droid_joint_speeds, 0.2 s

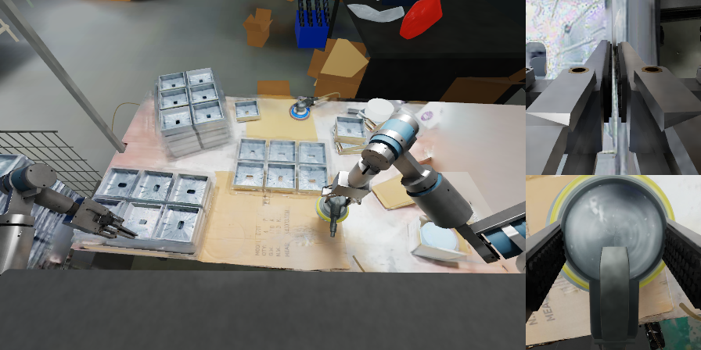R joints 145 -69 -136 -97 42 114 62, 416 -241 207, 24 -7 -97, -25 -97 1, 55. L joints -91 -73 80 -100 -38 107 96, 328 474 99, -3 -35 -94, -100 8 0, 3. Torso joints 138. Base. Camera 56 0 895, 56 1 -83, 1 -100 0

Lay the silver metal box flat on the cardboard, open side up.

[0.00, 0.00, 0.00, 0.00, 0.00, 0.00, 0.00, 0.84, 0.00, 0.00, 0.00, 0.00, 0.00, 0.00, 0.00, 1.00, 0.000, 0.000, 0.000, 0.00]
